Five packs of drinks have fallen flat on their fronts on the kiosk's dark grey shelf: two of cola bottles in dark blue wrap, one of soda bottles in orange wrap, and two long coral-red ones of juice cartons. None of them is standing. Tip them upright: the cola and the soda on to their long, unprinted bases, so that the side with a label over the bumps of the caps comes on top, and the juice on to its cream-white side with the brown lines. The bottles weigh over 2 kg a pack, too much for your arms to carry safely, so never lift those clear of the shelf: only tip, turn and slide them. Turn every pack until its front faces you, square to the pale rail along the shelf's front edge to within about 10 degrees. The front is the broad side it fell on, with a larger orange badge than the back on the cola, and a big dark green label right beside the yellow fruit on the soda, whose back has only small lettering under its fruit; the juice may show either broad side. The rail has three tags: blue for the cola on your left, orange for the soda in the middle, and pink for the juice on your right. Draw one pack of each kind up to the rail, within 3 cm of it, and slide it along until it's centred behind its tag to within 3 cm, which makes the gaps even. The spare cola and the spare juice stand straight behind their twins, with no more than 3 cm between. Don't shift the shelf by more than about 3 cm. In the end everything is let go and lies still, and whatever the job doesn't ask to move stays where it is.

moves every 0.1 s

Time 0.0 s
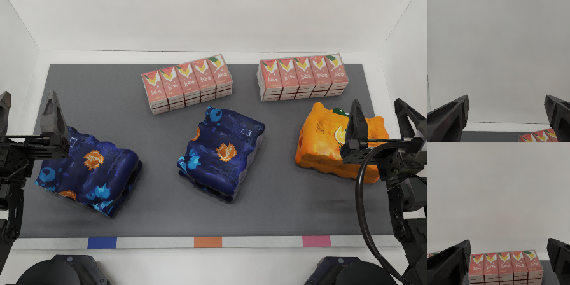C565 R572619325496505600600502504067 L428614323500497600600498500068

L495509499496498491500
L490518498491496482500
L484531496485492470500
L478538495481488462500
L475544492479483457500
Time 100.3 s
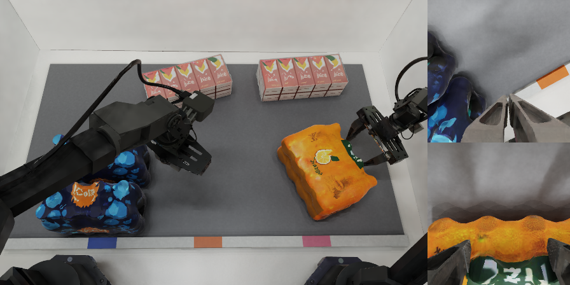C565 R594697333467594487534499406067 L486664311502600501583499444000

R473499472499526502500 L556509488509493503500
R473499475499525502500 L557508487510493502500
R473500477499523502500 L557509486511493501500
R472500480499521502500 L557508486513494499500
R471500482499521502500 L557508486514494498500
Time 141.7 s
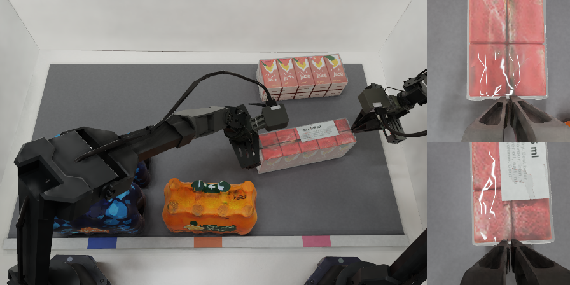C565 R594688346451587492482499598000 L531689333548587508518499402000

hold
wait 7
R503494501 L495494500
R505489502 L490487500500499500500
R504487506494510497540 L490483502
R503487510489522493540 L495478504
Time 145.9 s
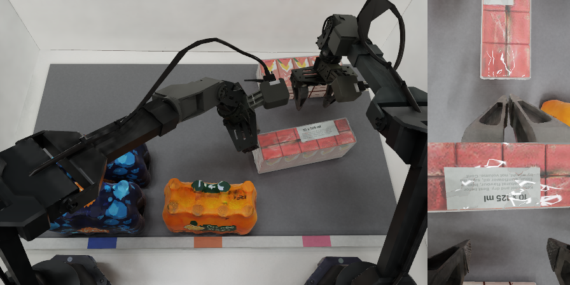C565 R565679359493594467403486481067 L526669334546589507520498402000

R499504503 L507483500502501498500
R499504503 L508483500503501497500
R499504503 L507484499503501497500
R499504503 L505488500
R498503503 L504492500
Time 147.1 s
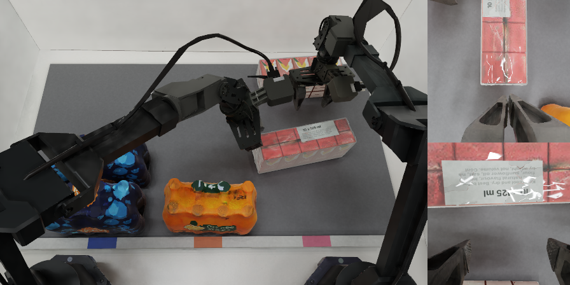C565 R564682360494595468403488481067 L528664334548587509519500402000

R500540497
R500546494
R502541488
R502534483
R504521476
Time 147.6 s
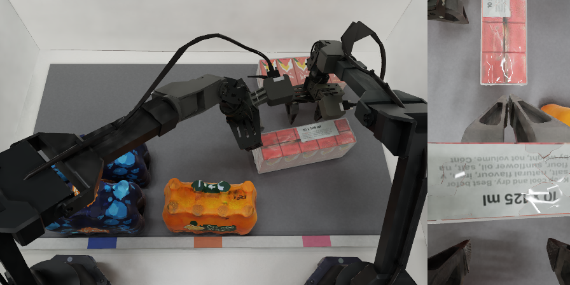C565 R564697359495595468402488482067 L528664334548587509519500402000

R505511472498499501500
R507502469498498501500
R507496470
R509495466499499500500
R509496460498498500500
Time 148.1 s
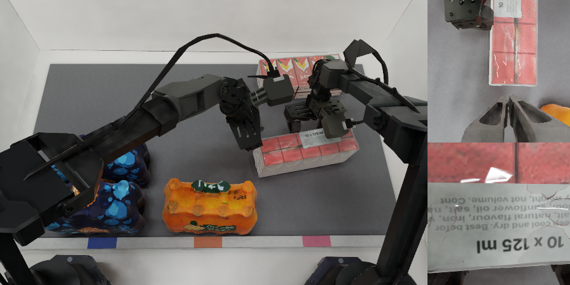C565 R565700347495594467403488480067 L528664334548587509519500402000

R512498454498499500500
R514499451498500501500
R516499449498504501500
R516500447498506501500
R515500446497508501500
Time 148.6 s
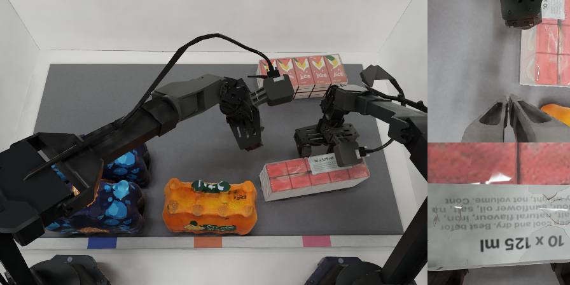C565 R569699331494595468402487482067 L528664334548587509519500402000

R513501444497509501500
R511501447497510501500
R509501449497510500500
R506501456497507500500
R504502461497505501500
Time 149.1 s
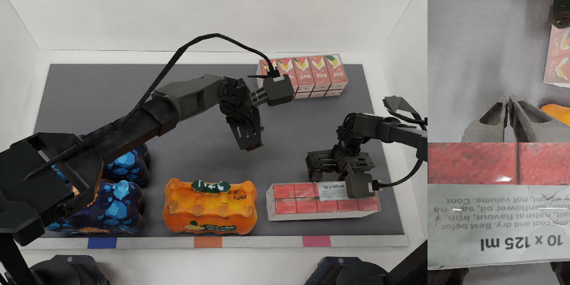C565 R574699313489595470401487495067 L528664334548587509519500402000

R502503466496503501500
R502502470496502501500
R501502476496501501500
R501503481496501501500
R502503487497501501500
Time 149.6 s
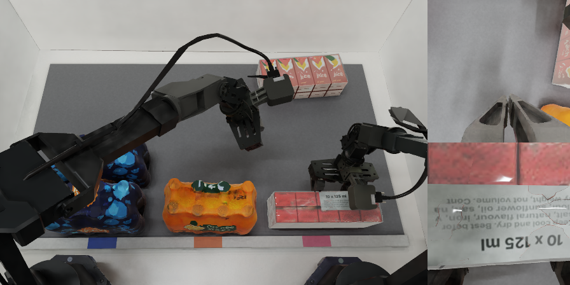C565 R574699308488595470401487498067 L528664334548587509519500402000

R502502490498500500500
R501502489
R501502488
R501502488497500501500
R501502487497500501500
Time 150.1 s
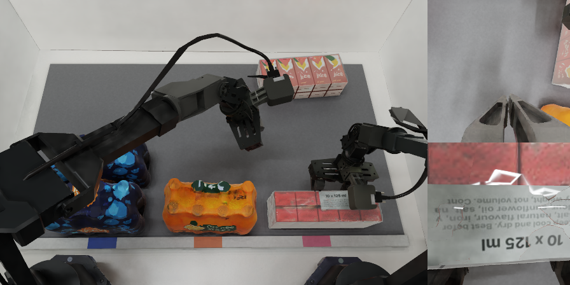C565 R574699308488595471401487498067 L528664334548587509519500402000

R501502487496500501500
R501502489497500501500
R500502492
R500501495
R500501497
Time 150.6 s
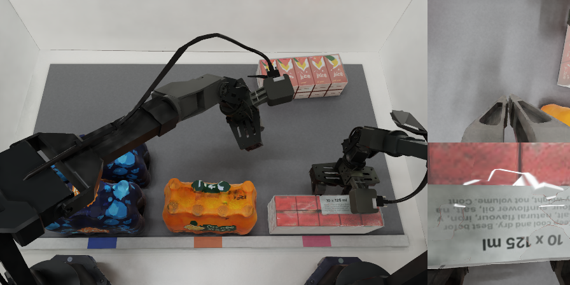C565 R574699306487594469401486499067 L528664334548587509519500402000

hold
hold
R500497507
R500493514
R504491524502487503488
R507490532506474507488
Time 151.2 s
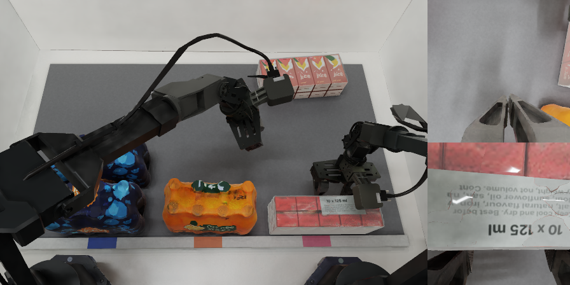C565 R575698307487593466401484493062 L528664334548587509519500402000

R511489541510460510493
R513488547511454512500
R516487550512451512500
R517486551512450512500
R517485552512449512500
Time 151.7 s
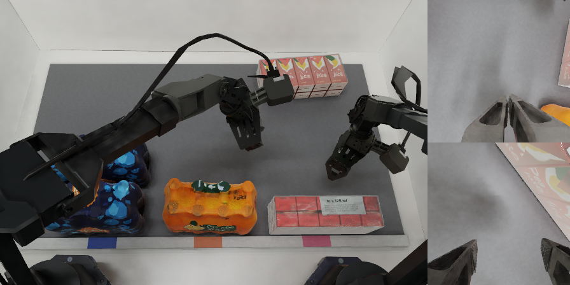C565 R580693323492595470445471422055 L528664334548587509519500402000

R516484552512448512500
R516483552512449511500
R516483552513450510500
R516482552513450509500
R516481552513449509500
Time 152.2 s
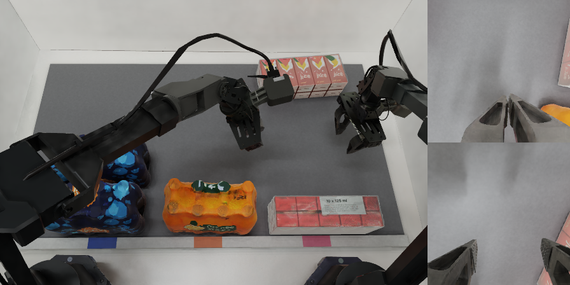C565 R585688337494597476521478405055 L528664334548587509519500402000

R516481552513449508500
R517480552514450507500
R516479552514450507500
R516478552515450506500
R515477552515450505500
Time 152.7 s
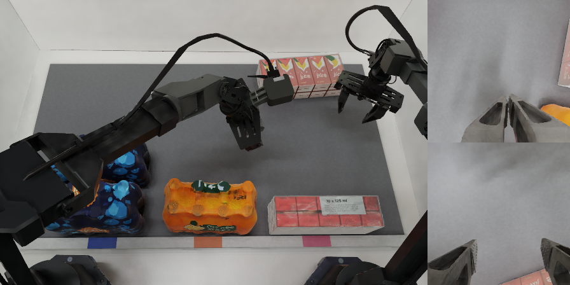C565 R592683355495599486592499460055 L528664334548587509519500402000

R515477552516451505500
R515477551516451504500
R515476551517451503500
R514474550517450502500
R514473549518451502500
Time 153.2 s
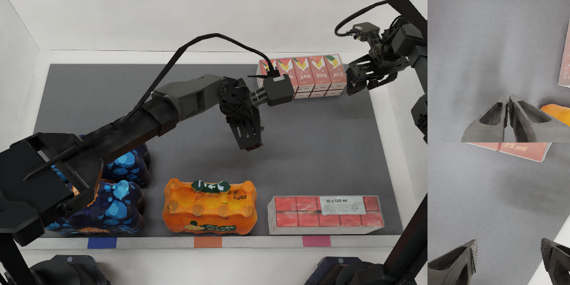C565 R599679372492600498590508542055 L528664334548587509519500402000

R513472548519451501500
R513472548520451500500
R513471548522451499500
R512470546522452498500
R511470543522456497500
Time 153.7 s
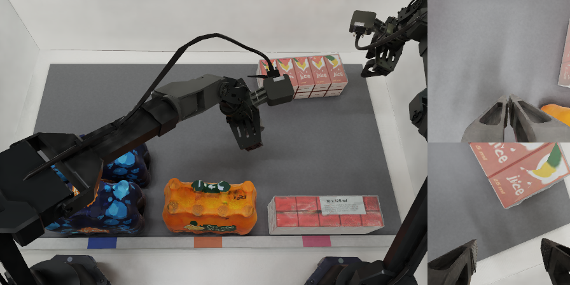C565 R605674388486598513531492595055 L528664334548587509519500402000

R511470539522460497500
R508471534520468497500
R507473529518474497500
R504476522513486498500
R501478516509495499500
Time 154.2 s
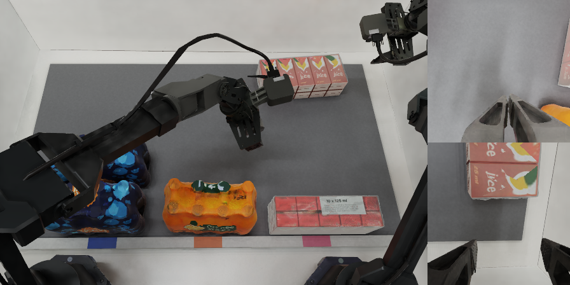C565 R608671397480595523488475596055 L528664334548587509519500402000

R499479512507500500500
R499480511507501500500
R499479511507501499500
R499480510507501499500
R499480508506500500500
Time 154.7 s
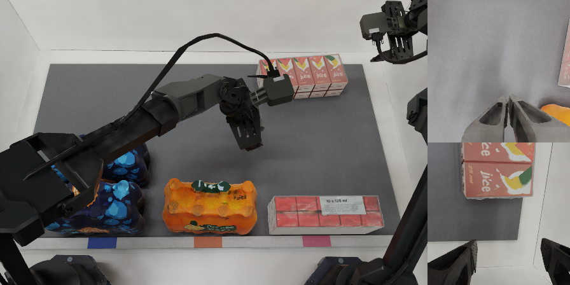C565 R608671398480595525488473595055 L528664334548587509519500402000

R500482506505500500500
R499485504503500499500
R500490502
R500495501
hold
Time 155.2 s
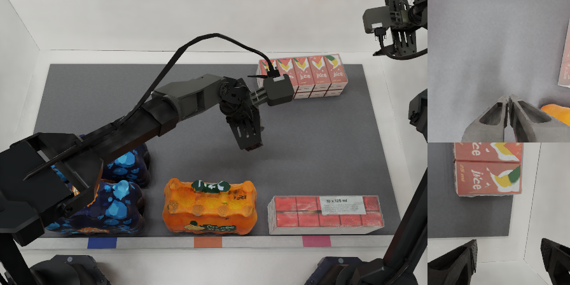C565 R608666399480594528488469594055 L528664334548587509519500402000

hold
hold
R500516500499500500500
R500531500497500501500
R499551499495500502500
R498570497492499502500
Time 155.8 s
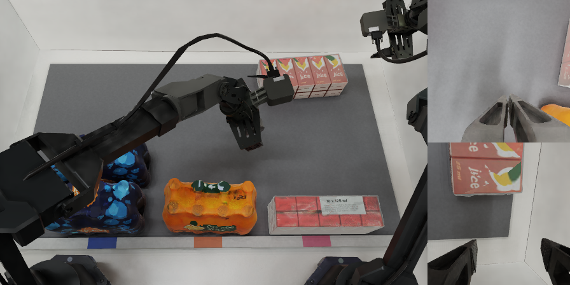C565 R608670401481594529489468594055 L528664334548587509519500402000

R498576496491499502500 L498504508502501500500
R497574495491499502500 L496507517504502500500
R495564495491499502500 L494511526506503500500
R494555496492499502500 L491516534506502500500
R485541497494498502500 L489520541508502500500
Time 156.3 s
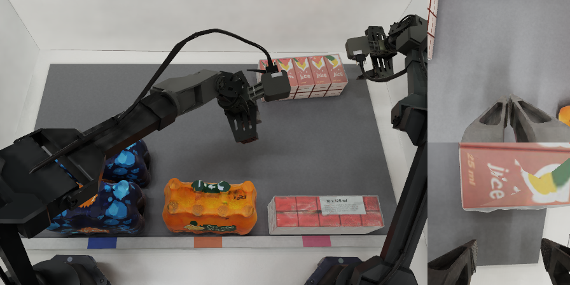C565 R608695400479596520489478597055 L527665341550586514514508401000

R475532496495498502500 L487522545509502500500
R466522495495499503500 L487523548510502500500
R459519492493500504500 L487524550511502500500
R460513490493502505500 L486524551512502501500
R462508490493503506500 L485525550512502501500
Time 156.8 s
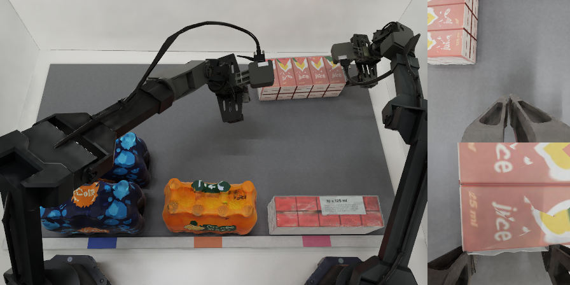C565 R601701399477596515491482598055 L523671359551582525508524403000

R456505491493502507500 L485523550513503501500
R449505493493502507500 L483524550513502501500
R447504495493500507500 L483524550513501502500
R448504495494499507500 L483524548512501502500
R454504496495497506500 L485523544512501502500
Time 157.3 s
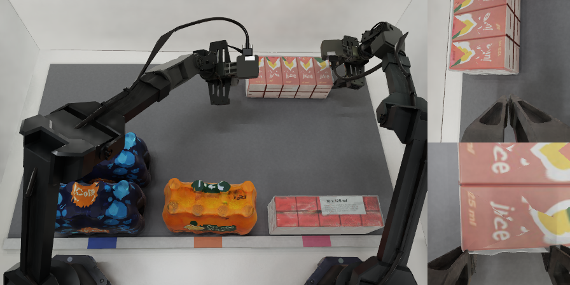C565 R590701396470595510500489599055 L518679380552576540500547412000

R461505496495497505500 L486523542512500502500
R470506496496497503500 L488521537510499502500
R475506498497497502500 L490520533509498501500
R484506498498498501500 L493519528508498501500
R491507498498500501500 L494518526507497500500
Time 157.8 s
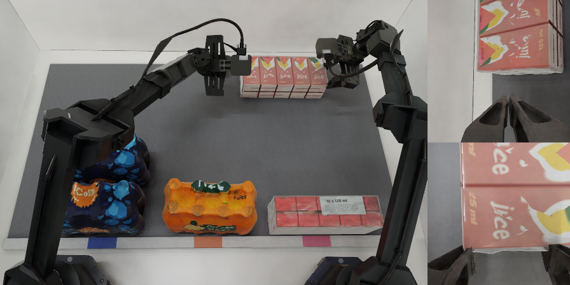C565 R587700396469595508501492600055 L515685393550570551499559420000

R498503498 L495514517504497500500
R505499498 L494510510
R514491500507497504460 L494507505
R523486502516495508460 L494507504
R518478504525494509460 L494507504
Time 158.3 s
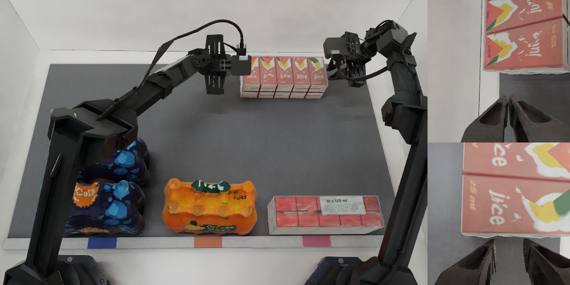C565 R590696397463591518495479598015 L515687396550568554500563422000

R509473504530495508478 L494507504
R497479502523499510494 L495506503
R490488499515503514500 L497503502
R492498496506504511500
R498502496501503506500
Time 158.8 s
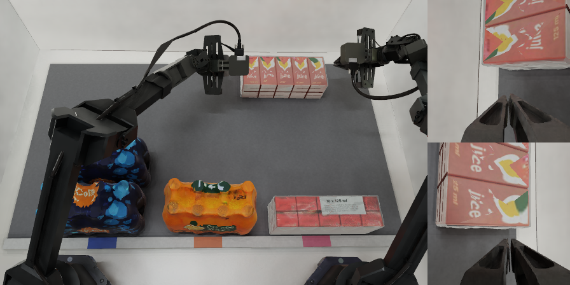C565 R590687399451577542498451587000 L514689397549568554500562422000

R500504496499502503500
R498505495
R499506495
R500506496
R500504497
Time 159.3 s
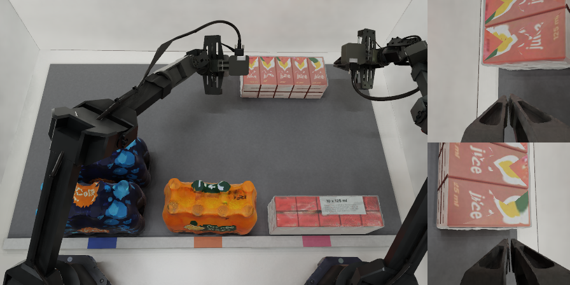C565 R590687399451576543500451587000 L514689397549568554500562422000

R500503498
R500503498
R500502499
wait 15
R504512503 L504510504502501500500
R508524505501500500500 L509521508503501500500
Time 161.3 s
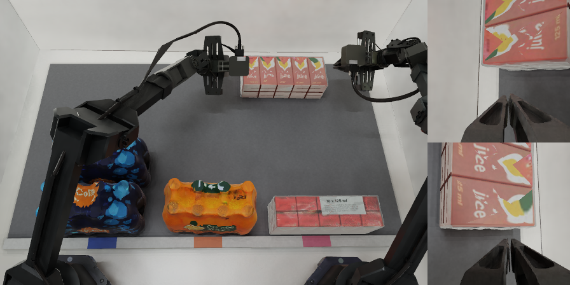C565 R591690398450576542500452588000 L514691398549567555500563423000

R510534506503501500500 L510533508504501500500
R510537507504502500500 L511536507504501500500
R501532506503502500500 L515532503504501499500
R492526505503502500500 L521525499504501499500
R489516504 L521514497
